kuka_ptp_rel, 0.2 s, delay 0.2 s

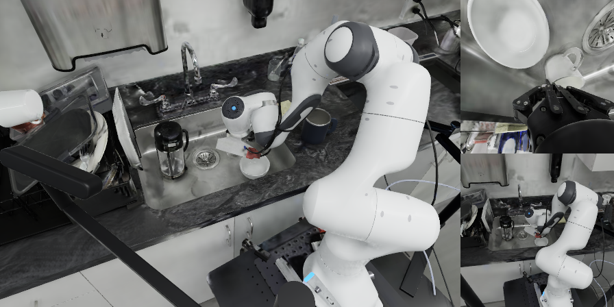R joints -45 42 40 -123 -101 141 123, 583 -77 81, 31 -39 -87, 79 62 1, 7. Camera -153 403 997, 57 -32 -75, -49 -87 0

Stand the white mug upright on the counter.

PTP_REL {A1 -3.63, A2 -5.72, A3 3.86, A4 -1.39, A5 9.10, A6 0.19, A7 -2.74}
GRIP(0.2)
